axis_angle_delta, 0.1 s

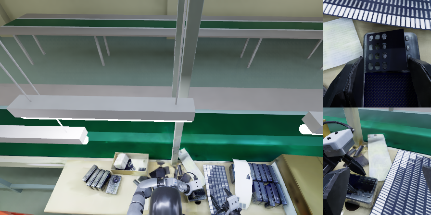R 168 -273 157, 88 40 -27, 41 -91 -3, 80. L 205 -188 43, 9 -73 -67, -99 -16 5, 48. Camera -96 22 1073, 69 2 -72, 3 -100 0

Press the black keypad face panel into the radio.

right position: 0.0 0.0 0.0
left position: 0.2 -0.6 1.9; rotation: -0.97 -0.23 0.07 3.2; gripper: 4.5
